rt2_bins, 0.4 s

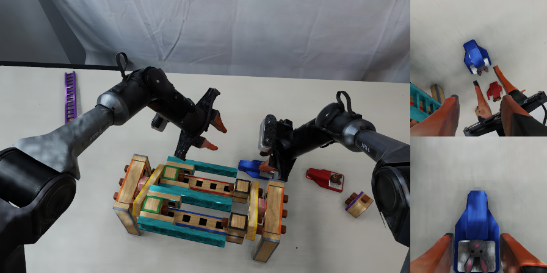R 397 -140 58, 9 49 -87, 99 -16 0, 35. L 394 -14 152, 6 -59 -81, 83 -42 37, 35. Camera -7 -9 758, 55 3 -83, 5 -100 0

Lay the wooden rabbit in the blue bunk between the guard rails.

0 129 136 114 129 128 128 166 128 128 127 128 128 128 166
